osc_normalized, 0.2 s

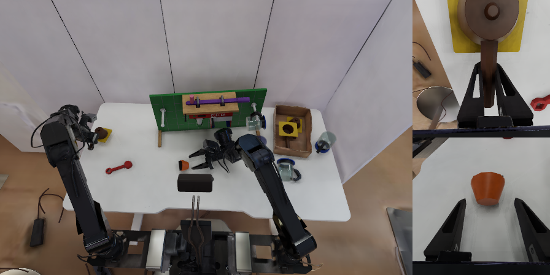R 354 43 33, -26 94 -21, 97 24 -10, 62. L 434 505 54, 24 -6 -97, -21 -98 1, 16. Camera -170 -31 992, 57 2 -82, 3 -100 0

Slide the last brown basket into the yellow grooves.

[-0.009, 0.011, 0.008, -0.024, 0.024, -0.023, 0.26, 0.000, -0.017, 0.020, -0.010, -0.012, 0.012, 1.00]
